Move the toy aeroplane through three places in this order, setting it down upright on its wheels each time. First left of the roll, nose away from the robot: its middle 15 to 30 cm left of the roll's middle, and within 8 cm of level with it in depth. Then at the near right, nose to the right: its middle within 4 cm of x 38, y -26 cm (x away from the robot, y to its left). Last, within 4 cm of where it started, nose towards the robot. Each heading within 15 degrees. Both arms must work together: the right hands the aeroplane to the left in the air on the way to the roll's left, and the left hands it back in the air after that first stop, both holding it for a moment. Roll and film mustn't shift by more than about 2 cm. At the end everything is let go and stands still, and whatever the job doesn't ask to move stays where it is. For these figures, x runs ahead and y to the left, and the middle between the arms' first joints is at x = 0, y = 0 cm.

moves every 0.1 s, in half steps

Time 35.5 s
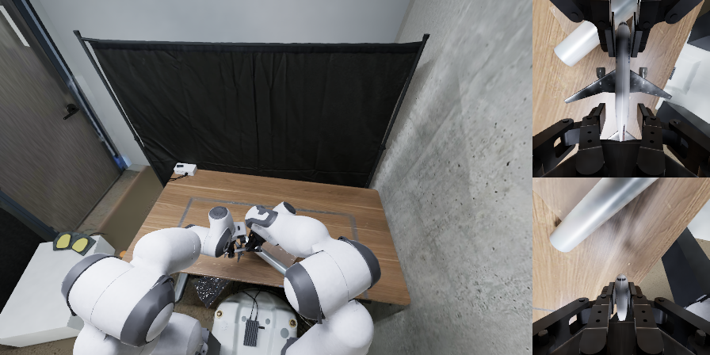C547 R482759370447584487523500403016e538628292 L464760365506600501524500403037e430624279

L501494502
L500496500
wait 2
L497500497
L497500497
L497500497
L497500497
hold
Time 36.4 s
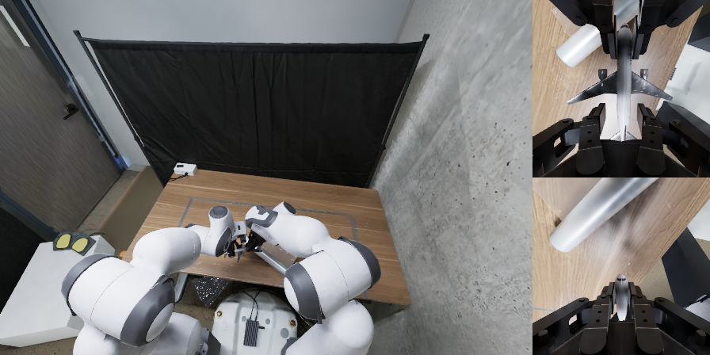C547 R482759370447584487523500403016e538628292 L465759365507600501524500403037e430624279

hold
hold
hold
L498498500500502500463
L498498500500502500463
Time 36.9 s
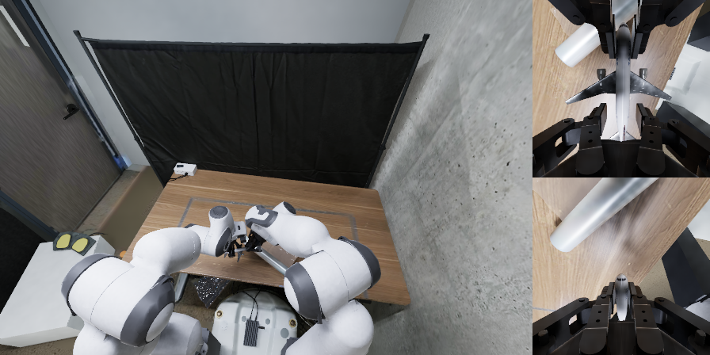C547 R482758370447584487523500403016e538628292 L464759365506600501524500403028e430624279

L498498500500502500465
L498498501502502500479
L498498501502500500484
L498498501502500500484
L498498501502500500484
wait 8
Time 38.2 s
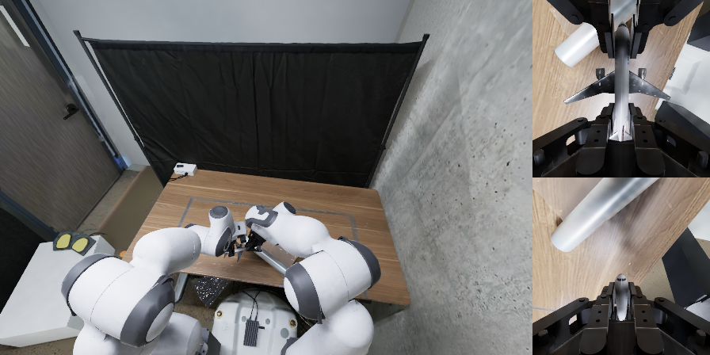C547 R482758370447584488523500403016e538628292 L464759365506600501524500403016e430624279

R500500500498500500534
R500500498498500500534
R500500498498500500534
R500500498498500500523
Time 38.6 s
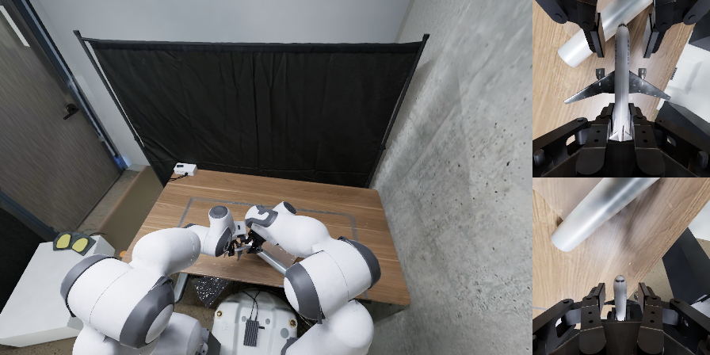C547 R482758370447584488523500403045e538628292 L464759366506600502523501403016e430624278

R516476502498500500510 L499504498
R532450506 L499504498
R533448508
R543430509 L481508503498494500490
